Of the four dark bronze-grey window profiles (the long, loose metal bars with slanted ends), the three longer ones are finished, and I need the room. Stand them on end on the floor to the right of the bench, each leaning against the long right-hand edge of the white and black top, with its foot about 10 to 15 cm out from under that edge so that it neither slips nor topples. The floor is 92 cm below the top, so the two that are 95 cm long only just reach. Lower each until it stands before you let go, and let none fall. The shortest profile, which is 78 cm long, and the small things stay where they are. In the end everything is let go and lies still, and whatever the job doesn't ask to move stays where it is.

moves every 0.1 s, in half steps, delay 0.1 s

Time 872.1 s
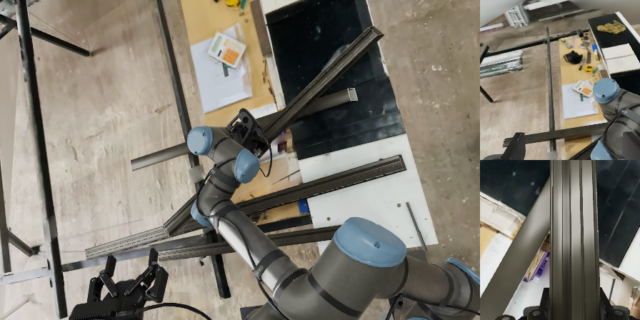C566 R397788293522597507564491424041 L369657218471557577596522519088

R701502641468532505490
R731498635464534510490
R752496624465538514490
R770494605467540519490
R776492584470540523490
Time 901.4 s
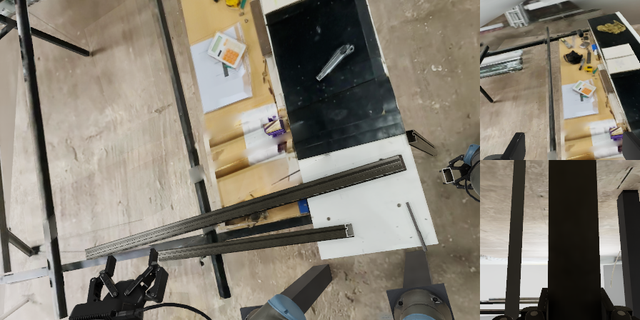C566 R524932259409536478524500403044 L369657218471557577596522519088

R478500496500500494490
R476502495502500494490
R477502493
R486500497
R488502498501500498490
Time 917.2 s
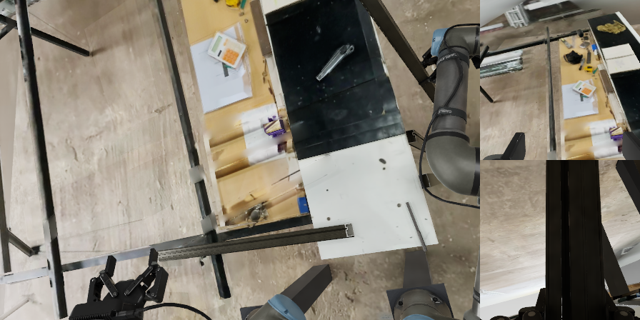C566 R504852340419546465528478406047 L369657218471557577596522519088

R505654487526510527490
R505612487522508521490
R502566490513504511490
R500528496507502505490
R500506500
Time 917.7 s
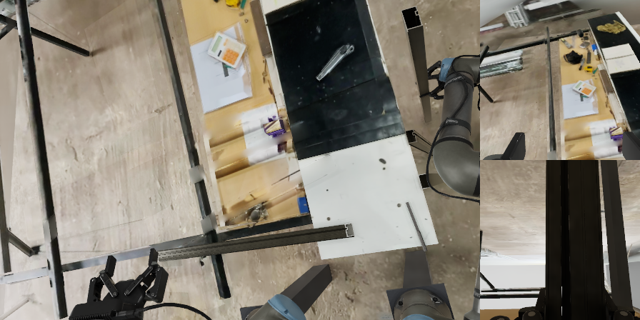C566 R505880337410536477524499403047 L369657218471557577596522519088

hold
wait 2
R500500500
R500502500499500502490
hold
R500504500
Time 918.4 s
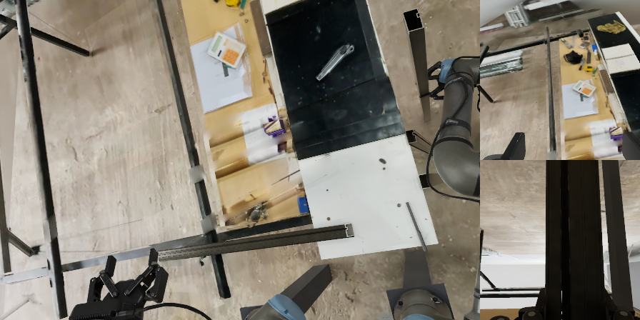C566 R505881337409536478524500403047 L369657218471557577596522519088

R501506498
R500506500
R500506500
R500506500
R499506497
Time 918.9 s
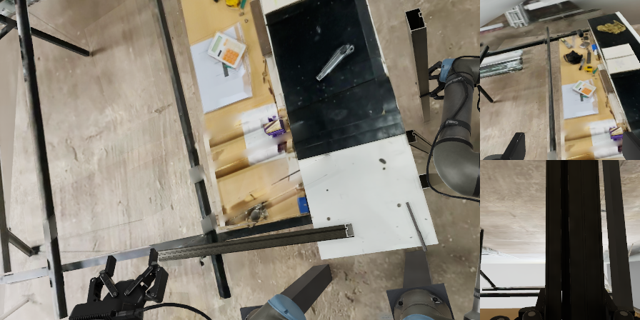C566 R505881338409536478524500403047 L369657218471557577596522519088

R499506497
R499506497
R500504500
R500506500
R500506500
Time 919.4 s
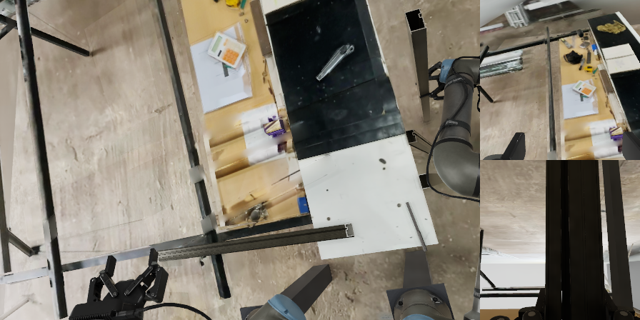C566 R505882338409536478524500403047 L369657218471557577596522519088

R501506498
R501506498
R499506497
R499506497
R498506499
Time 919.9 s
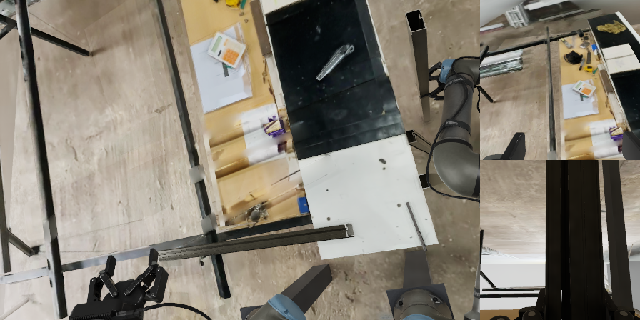C566 R505883337409535478524500403047 L369657218471557577596522519088

R500506500
R500500500
R500500500
hold
hold
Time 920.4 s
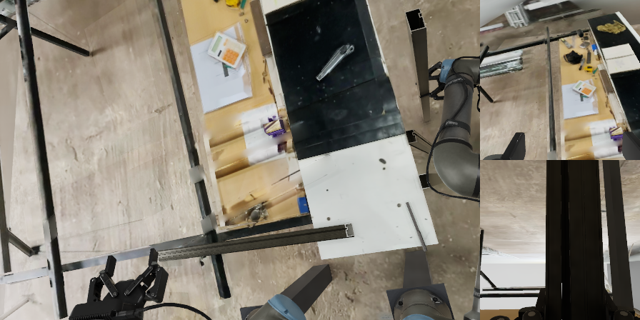C566 R505883338409535478524500403047 L369657218471557577596522519088

hold
R493502497
R485502494501500498490
R474502494501500496490
R471502493502500494490
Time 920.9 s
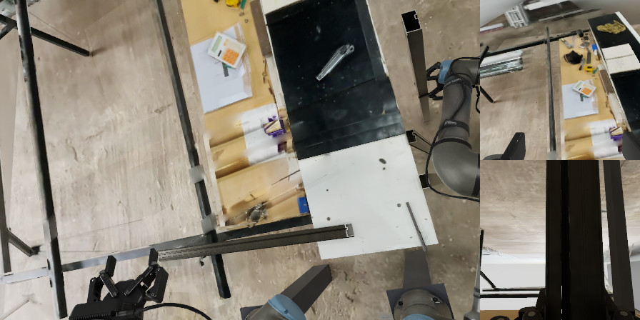C566 R504883337409536478524500403047 L369657218471557577596522519088

R468502494502500494490
R479502494
R479502494500500496490
R476502495500500494490
R469502492500500494490
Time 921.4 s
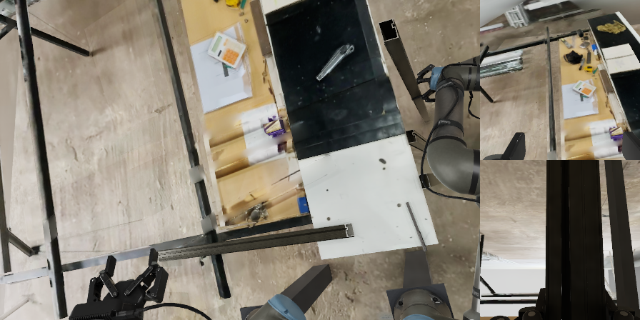C566 R497884336411540478523500403047 L369657218471557577596522519088

R479502494
R482500495501500498490
R484500496501500496490
R486500497501498496525
R496500500501498498525
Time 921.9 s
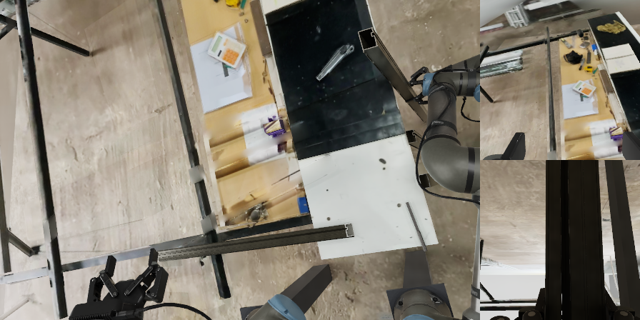C566 R493884335412543479523499403047 L369657218471557577596522519088

R499498502500500500525
R500502500500500500518
R499504497500500500506
hold
R499504497
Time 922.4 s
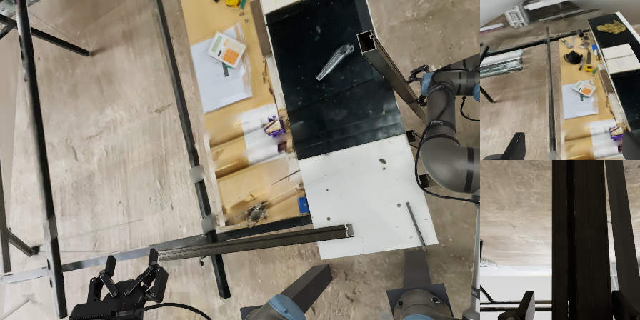C566 R493884335412543479524500403072 L369657218471557577596522519088

hold
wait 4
R517488500500500500515
R533476498500500500515
R558456499500500500514
R570444501
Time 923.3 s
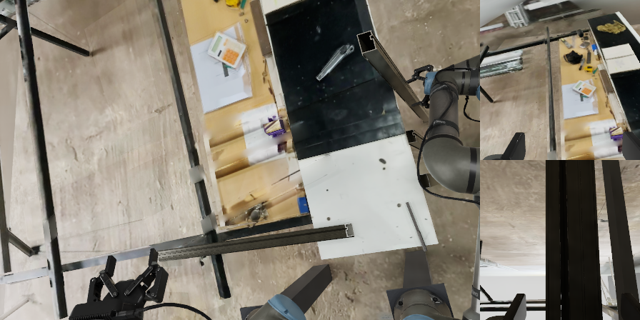C566 R496882334412543478524499403086 L369657218471557577596522519088

R587434501
R595428502
R597426503
R594430501
R577440501
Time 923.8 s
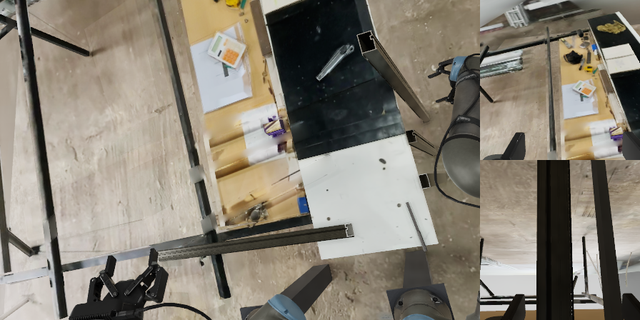C566 R516868334412542478524499403087 L369657218471557577596522519088

R566448502
R536468501
R518484503
R501494503
R501496503
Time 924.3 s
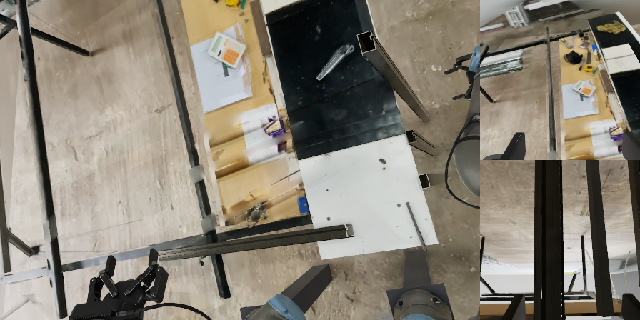C566 R526860334412543478524499403087 L369657218471557577596522519088

hold
hold
R501496503
hold
hold
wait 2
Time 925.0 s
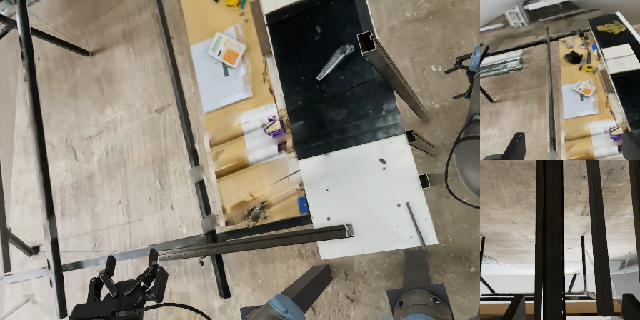C566 R526860334412543478524499403087 L369657218471557577596522519088

hold
hold
hold
hold
hold
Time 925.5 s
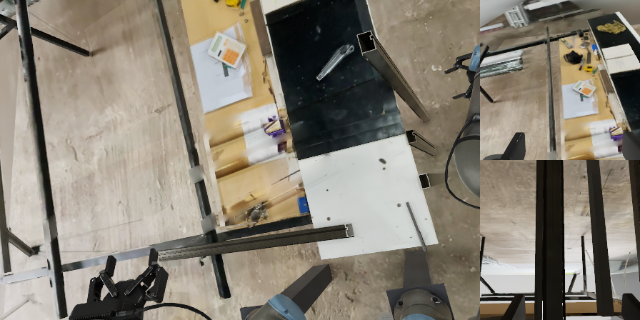C566 R526860334412543478524500403087 L369657218471557577596522519088

hold
hold
hold
hold
hold
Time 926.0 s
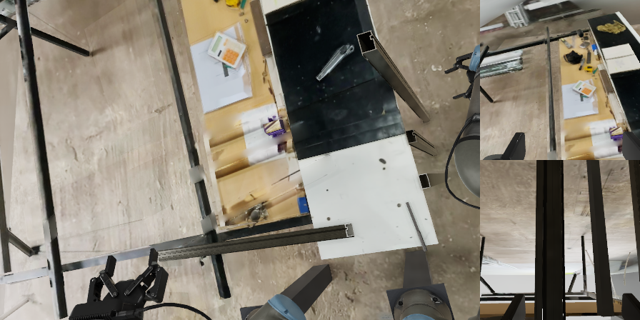C566 R526860334412543478524500403087 L369657218471557577596522519088

done
